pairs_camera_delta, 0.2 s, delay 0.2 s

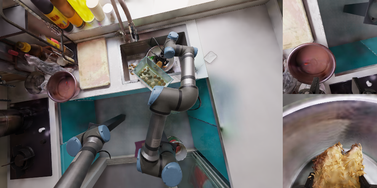R 187 -308 903, -18 40 90, -85 -53 6, 61. L -513 -4 324, -16 15 98, -6 99 -16, 52. Camera 945, -9 -8 -99

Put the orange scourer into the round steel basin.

R: position x=-1 y=+1 z=+3 rotation rx=-0.1 ry=+0.0 rz=+0.1 grip=-40 | L: rotation rx=+0.0 ry=+0.0 rz=+0.0 grip=+1
